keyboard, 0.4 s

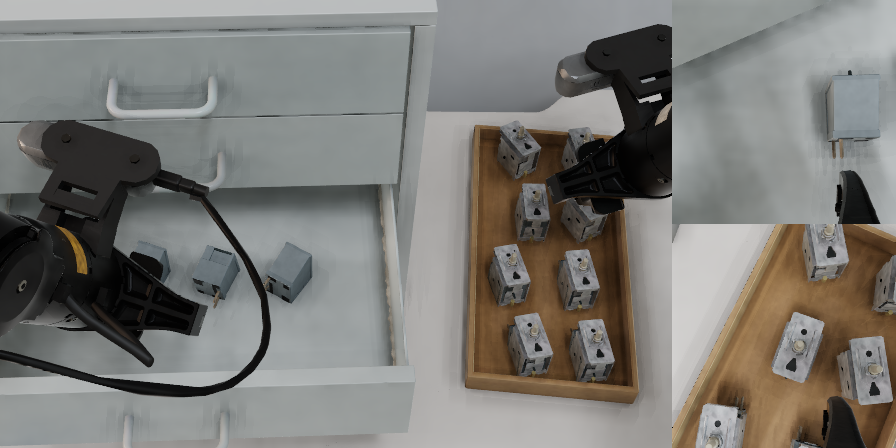R 228 660 541, -16 88 44, 94 0 35, 41. L -140 606 397, 17 86 48, 94 1 -34, 32. Camera 765, 1 80 60, 100 -1 0

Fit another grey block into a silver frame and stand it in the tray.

R> d8 f9 q3
